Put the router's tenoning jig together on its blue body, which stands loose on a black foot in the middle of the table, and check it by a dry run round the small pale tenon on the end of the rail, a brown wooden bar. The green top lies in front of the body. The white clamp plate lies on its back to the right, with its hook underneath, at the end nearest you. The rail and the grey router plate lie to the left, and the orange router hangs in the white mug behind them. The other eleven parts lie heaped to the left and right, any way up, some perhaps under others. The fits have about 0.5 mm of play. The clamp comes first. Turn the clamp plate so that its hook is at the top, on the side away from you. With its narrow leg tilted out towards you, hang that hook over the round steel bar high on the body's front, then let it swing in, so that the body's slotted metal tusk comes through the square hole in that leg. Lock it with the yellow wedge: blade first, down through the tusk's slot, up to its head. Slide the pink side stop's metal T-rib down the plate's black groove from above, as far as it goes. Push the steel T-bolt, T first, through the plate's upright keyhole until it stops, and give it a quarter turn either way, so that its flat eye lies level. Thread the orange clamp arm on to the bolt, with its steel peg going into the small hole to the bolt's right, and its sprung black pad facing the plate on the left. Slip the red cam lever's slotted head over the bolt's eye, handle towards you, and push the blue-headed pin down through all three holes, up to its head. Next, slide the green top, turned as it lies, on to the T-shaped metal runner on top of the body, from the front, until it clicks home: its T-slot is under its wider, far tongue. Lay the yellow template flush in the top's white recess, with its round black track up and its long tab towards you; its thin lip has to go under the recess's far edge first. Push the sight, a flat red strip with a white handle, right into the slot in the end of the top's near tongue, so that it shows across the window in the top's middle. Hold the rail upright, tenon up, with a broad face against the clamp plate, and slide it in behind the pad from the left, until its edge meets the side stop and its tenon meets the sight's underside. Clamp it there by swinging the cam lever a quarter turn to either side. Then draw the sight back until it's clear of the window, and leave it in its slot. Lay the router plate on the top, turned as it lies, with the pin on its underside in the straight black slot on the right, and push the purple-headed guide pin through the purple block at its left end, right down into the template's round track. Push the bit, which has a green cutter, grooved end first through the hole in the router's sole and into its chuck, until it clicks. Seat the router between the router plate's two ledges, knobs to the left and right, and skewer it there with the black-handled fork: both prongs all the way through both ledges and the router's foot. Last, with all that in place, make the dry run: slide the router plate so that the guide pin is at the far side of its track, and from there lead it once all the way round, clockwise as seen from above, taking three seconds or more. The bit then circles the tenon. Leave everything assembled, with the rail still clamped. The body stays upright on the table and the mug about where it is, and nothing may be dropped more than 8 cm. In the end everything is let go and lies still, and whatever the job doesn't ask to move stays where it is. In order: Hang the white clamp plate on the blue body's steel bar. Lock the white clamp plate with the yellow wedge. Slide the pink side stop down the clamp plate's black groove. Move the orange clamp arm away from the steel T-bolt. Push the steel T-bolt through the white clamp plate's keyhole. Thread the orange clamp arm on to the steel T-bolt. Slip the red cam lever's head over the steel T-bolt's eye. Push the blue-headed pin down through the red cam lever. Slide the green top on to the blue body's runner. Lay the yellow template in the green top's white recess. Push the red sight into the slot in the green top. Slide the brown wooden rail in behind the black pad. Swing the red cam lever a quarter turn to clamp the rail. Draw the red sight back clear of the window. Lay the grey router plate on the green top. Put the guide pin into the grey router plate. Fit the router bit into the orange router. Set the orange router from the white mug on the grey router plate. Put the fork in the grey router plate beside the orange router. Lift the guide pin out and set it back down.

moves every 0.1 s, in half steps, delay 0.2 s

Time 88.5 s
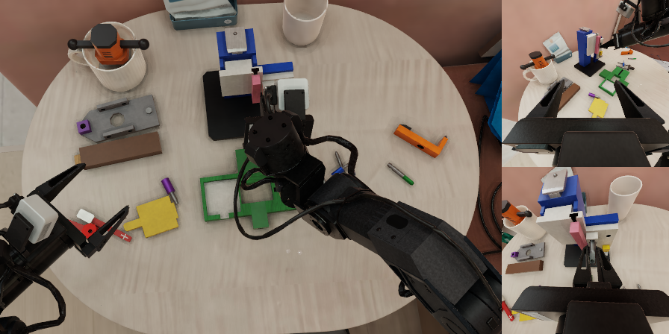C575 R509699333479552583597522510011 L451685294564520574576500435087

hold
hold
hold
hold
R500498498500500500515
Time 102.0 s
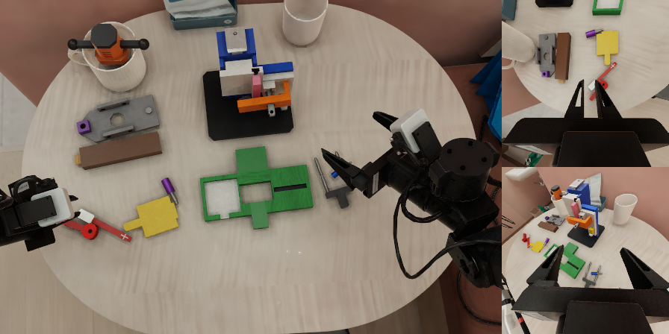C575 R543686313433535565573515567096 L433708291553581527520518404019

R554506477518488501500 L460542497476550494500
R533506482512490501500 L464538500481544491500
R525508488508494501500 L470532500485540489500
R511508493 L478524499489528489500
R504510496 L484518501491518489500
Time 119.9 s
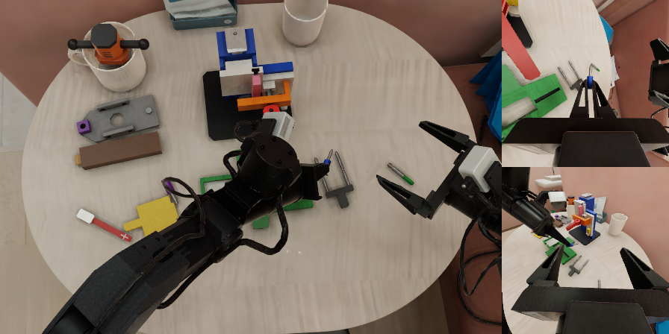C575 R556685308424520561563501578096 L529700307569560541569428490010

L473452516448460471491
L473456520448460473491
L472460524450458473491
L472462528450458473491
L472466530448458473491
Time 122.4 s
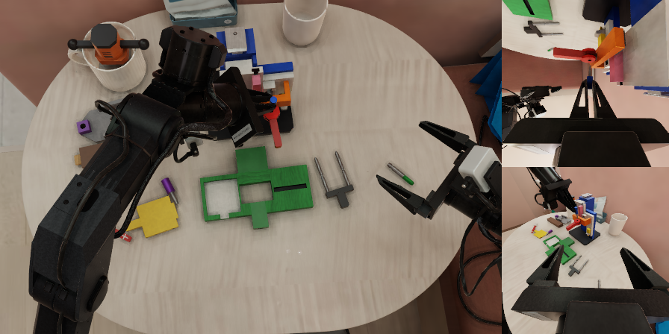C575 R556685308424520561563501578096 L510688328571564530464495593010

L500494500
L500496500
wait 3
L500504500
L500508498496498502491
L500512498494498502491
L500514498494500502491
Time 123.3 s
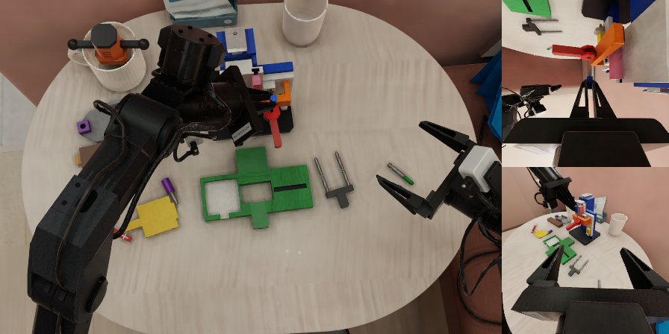C575 R556685308424520561563501578096 L510687328571563531464496593010

L500514498
L500516498
L500514500
L498512500
L500512500
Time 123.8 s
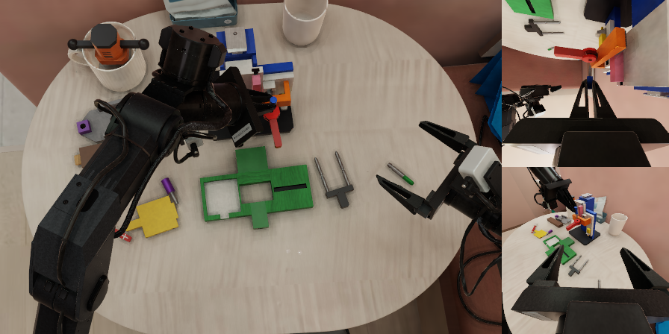C575 R556685308424520561563501578096 L510688327571564530463497593010

L500514500
L500510498
L502510496
L502510496
L504508496
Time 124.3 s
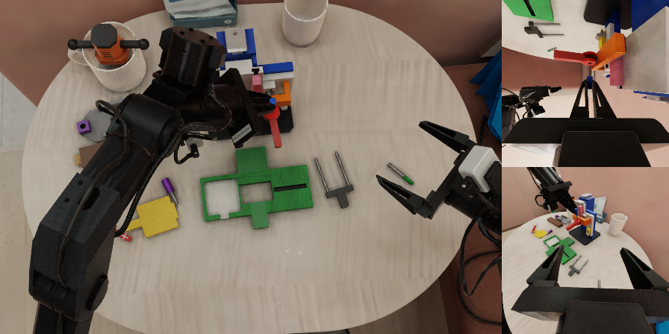C575 R556685308424520561563501578096 L510690327571564530463498593010

L502506498
L500506500
L500508500
L500512498
L500514498
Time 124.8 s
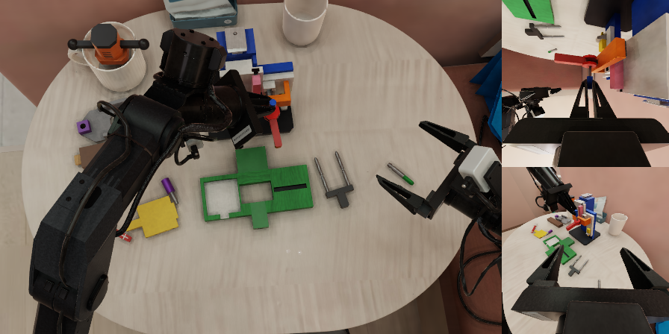C575 R556685308424520561563501578096 L510691328571564530463498593010

L500514498
L500514500
L500516500
L500516500
L500518500
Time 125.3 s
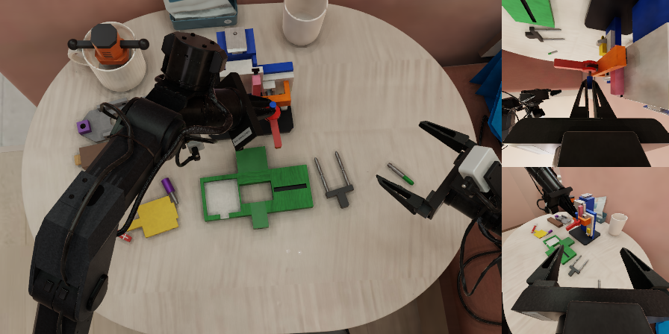C575 R556685308424520561563501578096 L510693327571564529463498593010

L500514500
L500508500
L500506500
L500506500
L500504500
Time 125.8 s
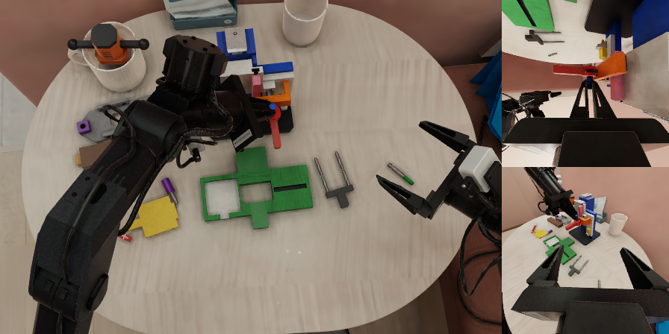C575 R556685308424520561563501578096 L510695327571564529463498593010

L500504500
hold
L500502500500500500515
L500502500500498500515
L500502500500500500511
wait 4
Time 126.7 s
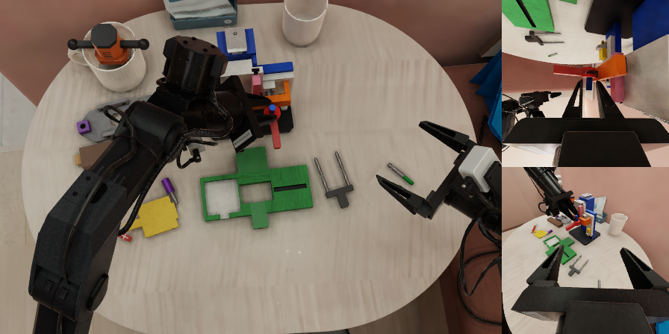C575 R556685308424520561563501578096 L510695327571564529463498593023

L492488495
L486474493
L479462489504500504500
L477454486509502509500
L484466473519512523500
L493482459528520536500
L504496446529528544522
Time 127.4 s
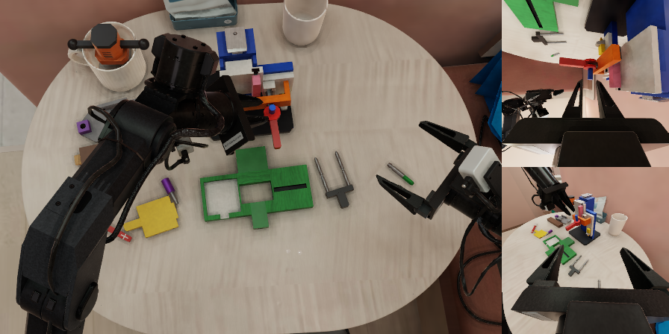C575 R556685308424520561563501578096 L505689324566569531467489594023

L508504440531532550522
L506510444531534552512
L506514442531536550500
L506516444529536550500
L508520446529538550500
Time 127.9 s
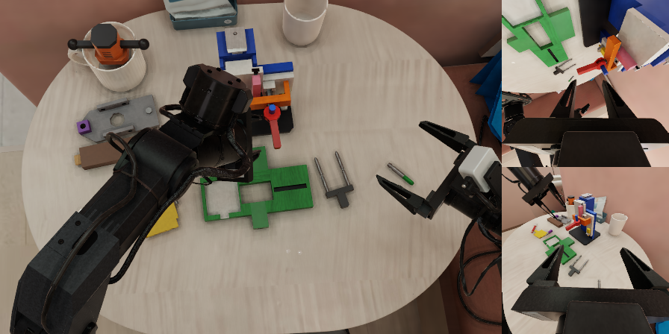C575 R556685308424520561563501578096 L505690313541582539507454589046

L507524448529538552500
L506528446527538552500
L508532446525538552500
L505534448525538552500
L505540448525538554500
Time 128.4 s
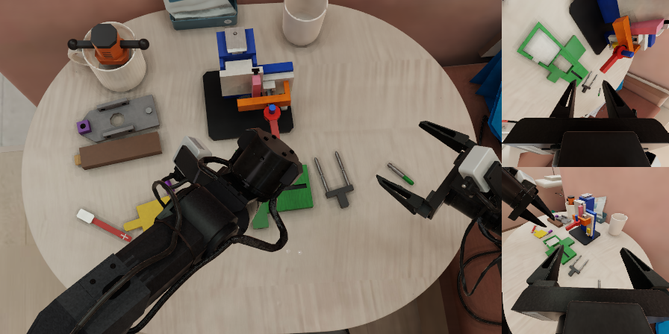C575 R556685308424520561563501578096 L505696301515584552558449564046

L504544446522538556500
L506546446520538555500
L505548450521536553500
L503548456519530547500
L503550458515526543500
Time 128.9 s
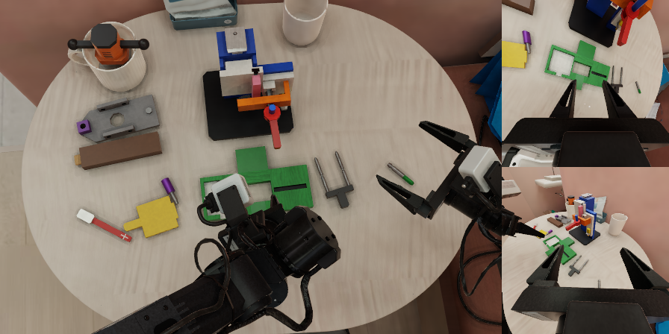C575 R556685308424520561563501578096 L505704290496573569593477530046

L502540470512520533500
L501532480509514523500
L498524496505506512500
L496520504502502506500
L498516506
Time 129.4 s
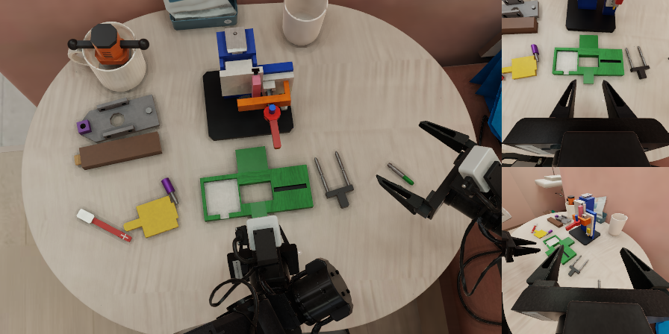C575 R556685308424520561563501578096 L506713284490564576599499514046

L498514506
L498510504
L498506502
hold
hold
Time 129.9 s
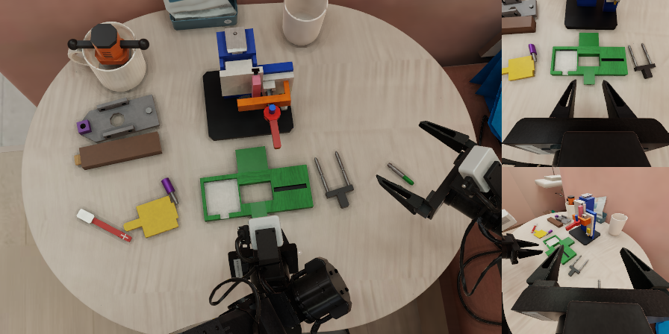C575 R556685308424520561563501578096 L506715285490563577599500514046

hold
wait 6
L500518502498502500500
L502536504
L500548504
L502550502496502500500
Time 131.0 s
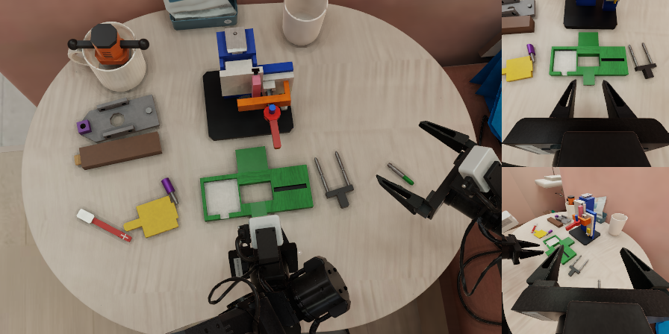C575 R556685308424520561563501578096 L506718286490563577599500513046

L499536510
L497524518
L497514516
L499510510
L502506506
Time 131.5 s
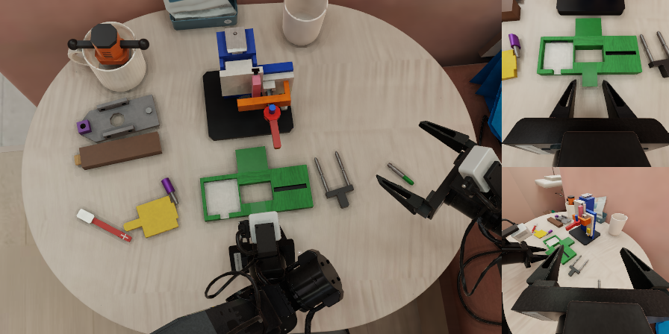C575 R556685308424520561563501578096 L505726289490564576599500513046

L502504506
L502502502
hold
L502500500500500500460
L502500500500500500460
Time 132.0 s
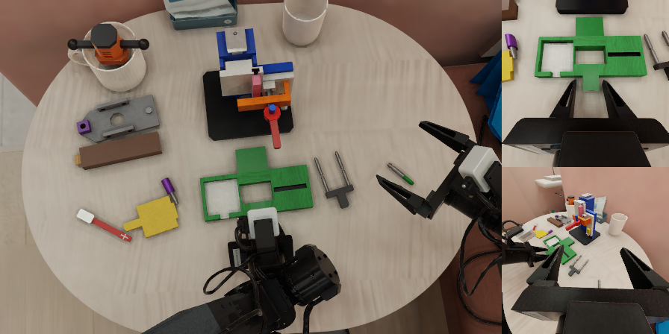C575 R556685308424520561563501578096 L505727290490564576599500513046

L502500500500500500469
L502500500500500500475
L502500500500500500475
L502500500500500500475
hold
hold
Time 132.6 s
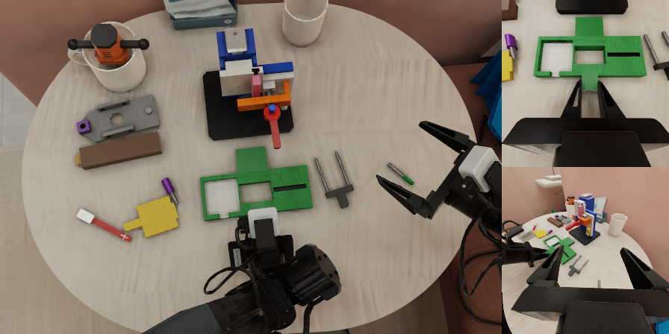C575 R556685308424520561563501578096 L505727290490564576599500513026

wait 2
L502482500
L504466500502500498490
L496446498
L494430498
L476406492504500494490
L457394487
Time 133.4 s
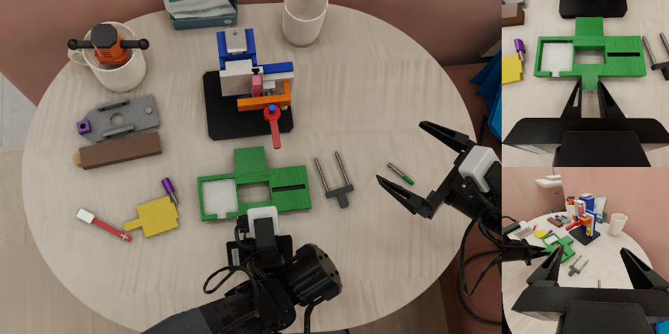C575 R556685308424520561563501578096 L504721289489565575599502512026

L445380486
L441378488
L453378509
L468378528
L500400562504498494490
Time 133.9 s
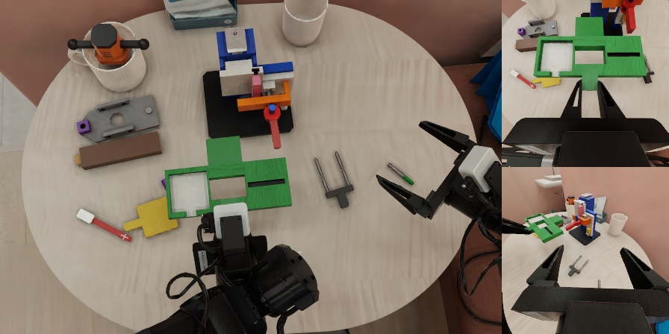C575 R556685308424520561563501578096 L492695286490566575599502511026

L525424584504498496490
L542466589504498496490
L549496581
L536506562
L523504550
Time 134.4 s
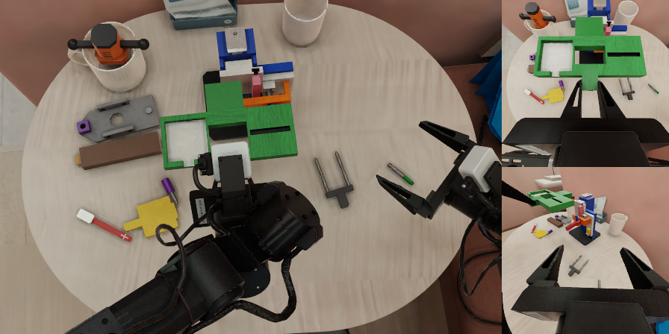C575 R556685308424520561563501578096 L498682303491565576599501511026

L508496537
L502492528
L497490520
L497492514
L497492510
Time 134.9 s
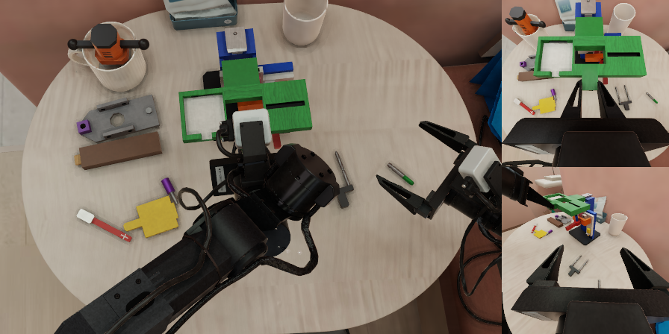C575 R556685308424520561563501578096 L501684311491565575599501512026

L500492506
L500490504
L500490502
L500490502
L500492502
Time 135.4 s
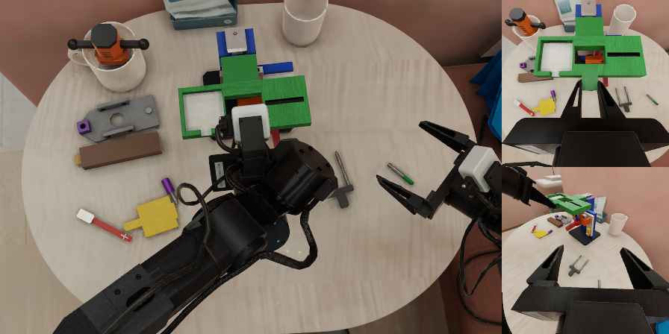C575 R556685308424520561563501578096 L501684312491565576599501512026

L500492502
L500492502
L500492502
L500494502
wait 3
L498500502
L498502506
L498502506
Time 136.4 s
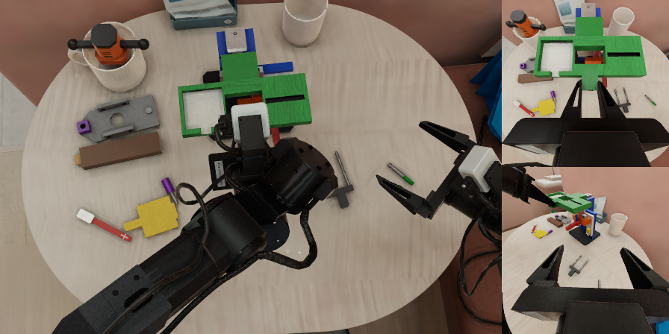C575 R556685308424520561563501578096 L501683312491564576599500512026

L498504506
L500504506
L502504504
L504506504
L504508502
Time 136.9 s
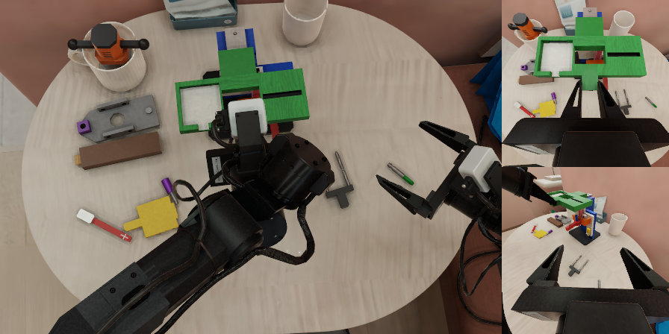C575 R556685308424520561563501578096 L500682314491564577599500512026

L502508502
L502508502
L502512504
L502512504
L502510506
L500500500
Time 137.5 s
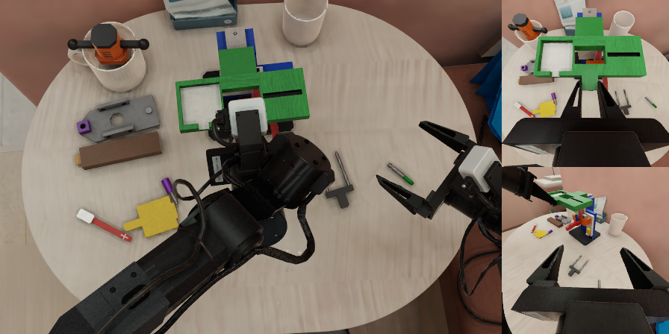C575 R556685308424520561563501578096 L500682314491564576599500512026

L500500500
hold
L502504500
L502504496
L505506490
L505506488
L503504488
L505504486
L505506484
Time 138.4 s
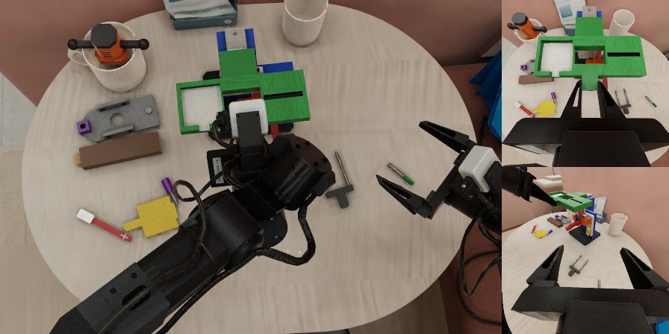C575 R556685308424520561563501578096 L500683313491564576599500512026

L507506482
L505506486
L502504496
L498502504
L498500506
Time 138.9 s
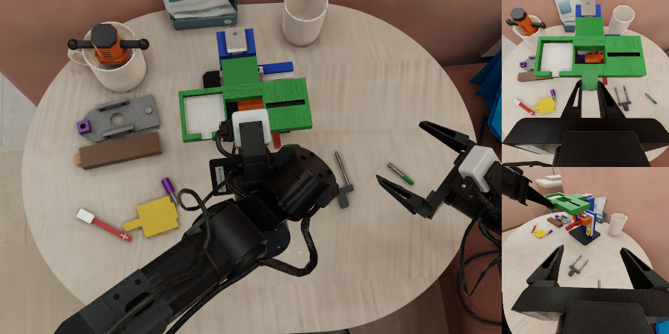C575 R556685308424520561563501578096 L501684310491564576599500512026

L500502504
hold
L502504500
L502504500
L502504500
L502504500
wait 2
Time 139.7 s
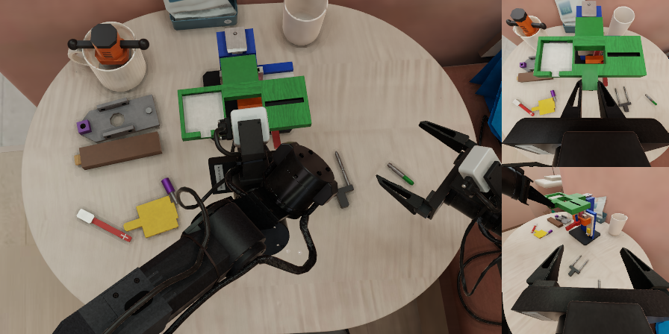C575 R556685308424520561563501578096 L501683311491564576599500512026

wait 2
L500498504
L499496510500500502490
L497496512
L497498510
L498500506
L498502504
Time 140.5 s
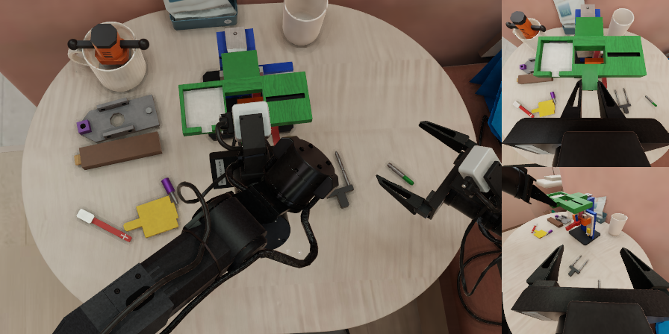C575 R556685308424520561563501578096 L501683313491564576599500512026

hold
hold
hold
L500504500
L500504500
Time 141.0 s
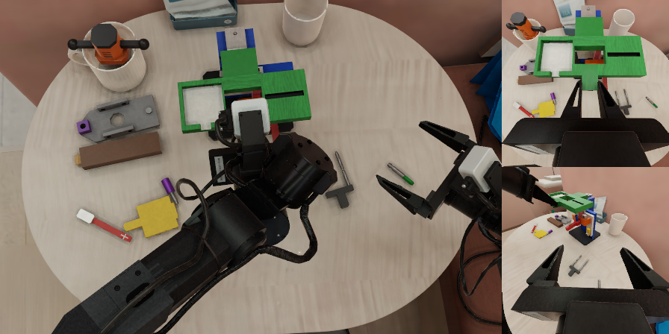C575 R556685308424520561563501578096 L501683314490564576599501512026

L500506500
L498506500
L498506500
hold
L498502502
L498502504
L498504504
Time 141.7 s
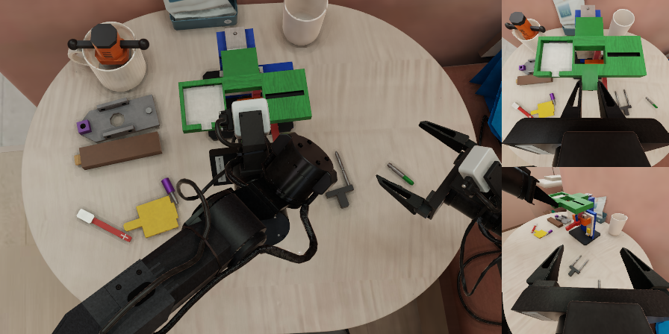C575 R556685308424520561563501578096 L501683314491564576599500512026

L495500508
L497498510
L497496512
L499498514
L497498512
L497498512
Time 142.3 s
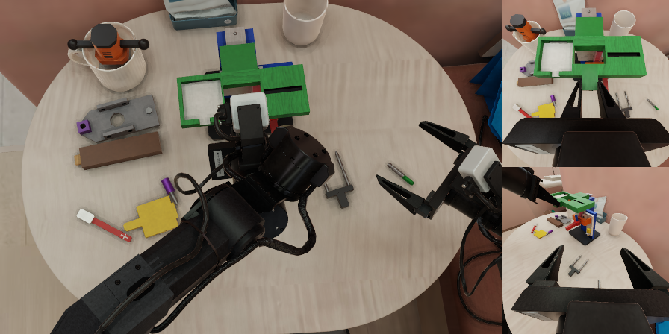C575 R556685308424520561563501578096 L500683317490564576599501512026

L499500512
L499500512
L499498512
L497500512
L497500510
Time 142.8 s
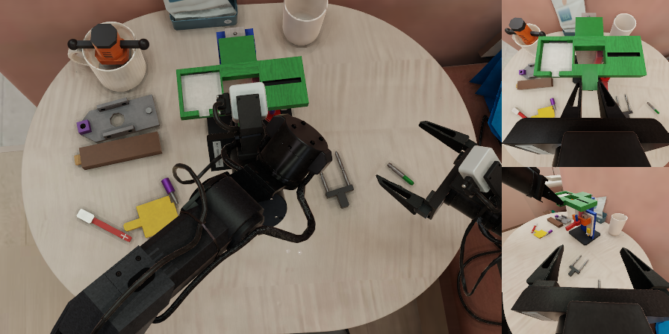C575 R556685308424520561563501578096 L500683320490564576599501512026

L499500512
L499500514
L497498512
L497498510
L497498510
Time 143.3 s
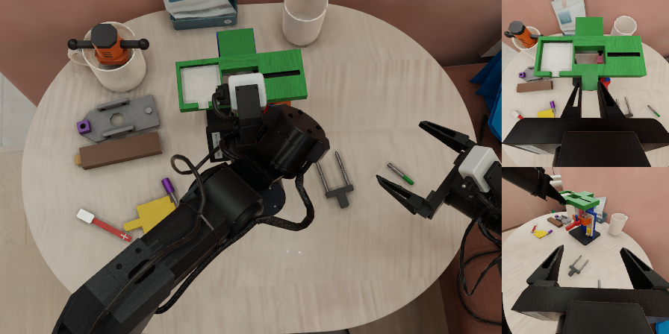C575 R556685308424520561563501578096 L499683322490564576599501512026

L497498512
L497498512
L497498508
L498498506
L498498506
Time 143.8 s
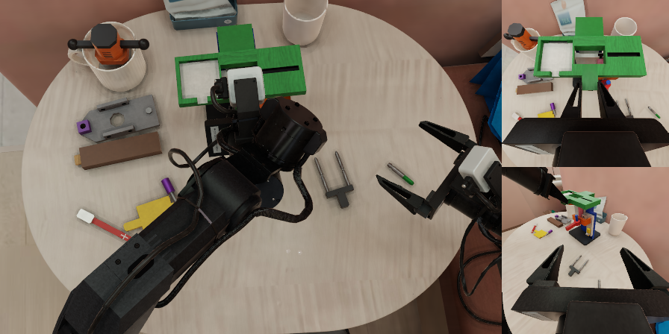C575 R556685308424520561563501578096 L499683324490564576599501512026

L498498506
L498498506
L498498506
L500500500
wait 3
L500500502500500500515
L500500502500500500515
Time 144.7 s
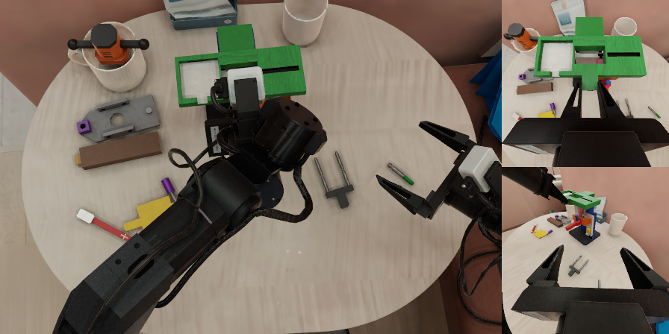C575 R556685308424520561563501578096 L499683324491564576599501512026

L500500500500500500512
L500502496
L500502496
L500504496
hold
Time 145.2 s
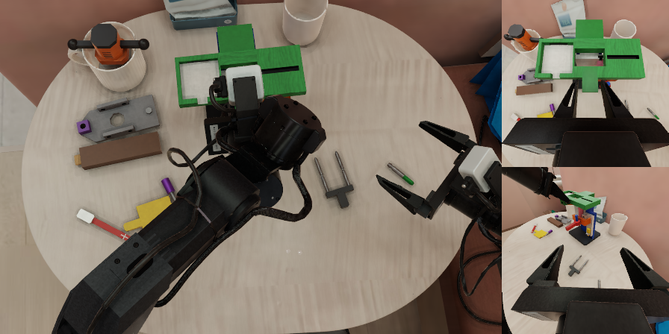C575 R556685308424520561563501578096 L499683324491564576599500512039

L503494486
L504486476
L502484464496498496500
L497484460493494491500
L477506460485482479500
L462526461480470467500
L446540460474460462536
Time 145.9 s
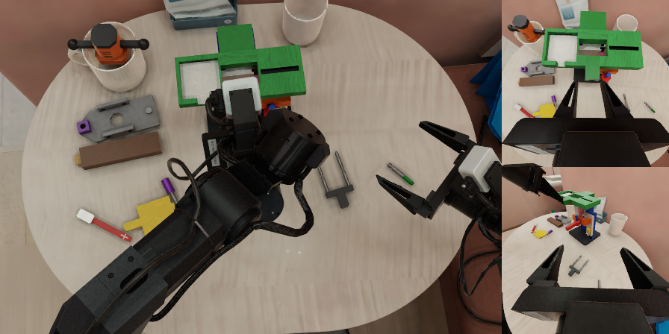C575 R556685308424520561563501578096 L498682317491569572598493519039

L440546460473456460536
L440546462472454462522
L440546462472452464505
L442544462472448466500
L444544460472446468500
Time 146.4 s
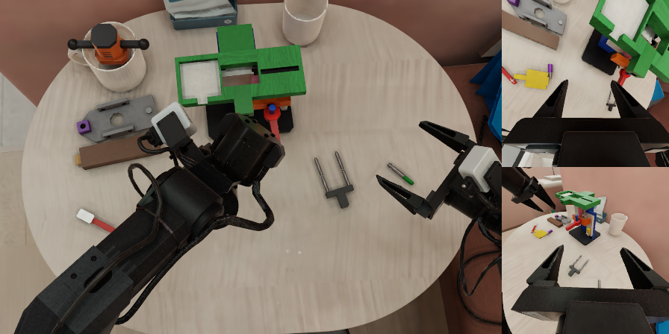C575 R556685308424520561563501578096 L485693307495586551574469559075

L446542462472446468500
L446542462472446470500
L448540465472444472500
L450540467472444474500
L452538469473446476500
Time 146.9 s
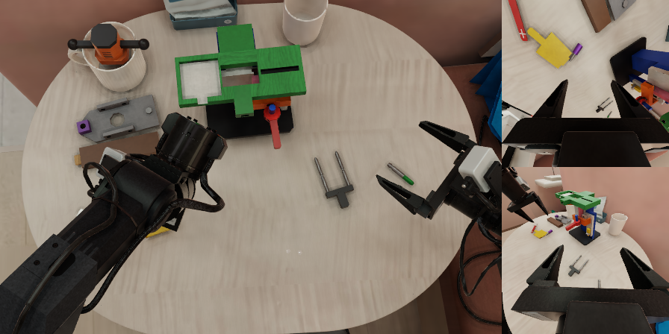C575 R556685308424520561563501578096 L473703298502596527525473593075

L452538469473444476500
L460532473475450480500
L464530476479456485500
L475526482485470489500
L483524487489480491500
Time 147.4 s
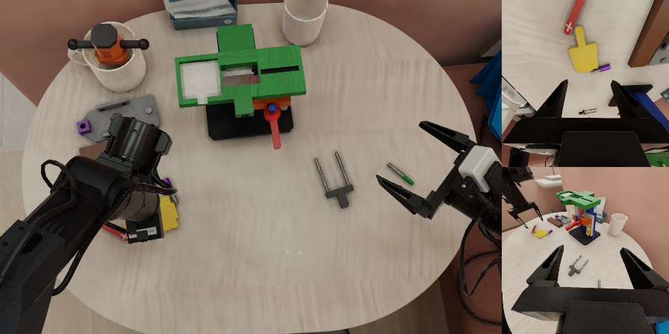C575 R556685308424520561563501578096 L463712291513599509476495597075

L492518493492488495500
L496518496496494498500
L502516498
L502514498
L502508500
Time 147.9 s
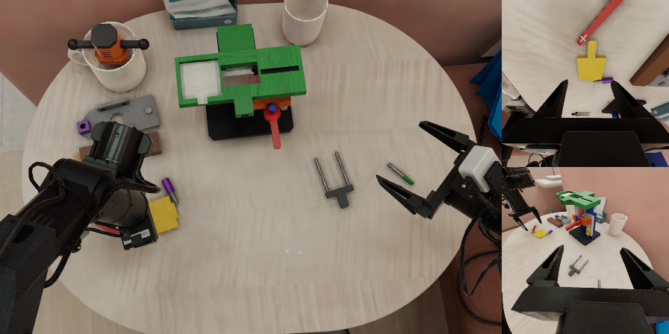C575 R556685308424520561563501578096 L461716289516599505467501594075

L502506500
L502504500
hold
hold
hold
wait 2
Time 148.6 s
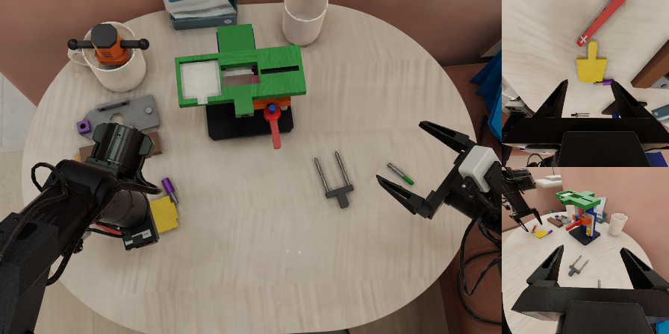C575 R556685308424520561563501578096 L461717289516599505467501594075

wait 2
L502522506502500502500
L503542512504500502500
L504546506
L502534500
L502520500
L502514500
